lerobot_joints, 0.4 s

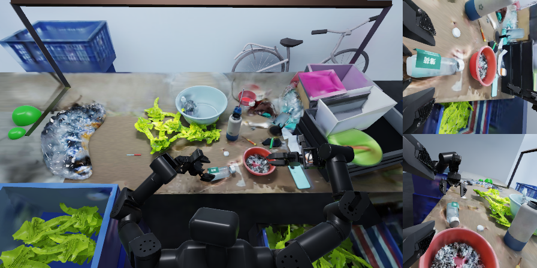R joints -105 -66 89 -61 -101 84 55, 477 -303 200, 20 91 -37, 21 -41 -89, 81. L joints -56 36 -40 -114 45 64 -35, 485 -31 100, 21 -80 -56, -97 -25 -1, 82. Camera -96 58 1105, 64 -2 -77, -2 -100 1
{"right_j1.pos": -104.9, "right_j2.pos": -66.3, "right_j3.pos": 88.8, "right_j4.pos": -61.1, "right_j5.pos": -101.4, "right_j6.pos": 84.4, "right_j7.pos": 55.2, "right_grip.pos": 98, "left_j1.pos": -56.0, "left_j2.pos": 35.6, "left_j3.pos": -40.1, "left_j4.pos": -114.4, "left_j5.pos": 45.4, "left_j6.pos": 63.8, "left_j7.pos": -35.0, "left_grip.pos": 100}

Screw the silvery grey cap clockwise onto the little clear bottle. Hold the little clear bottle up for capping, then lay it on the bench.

{"done": true}
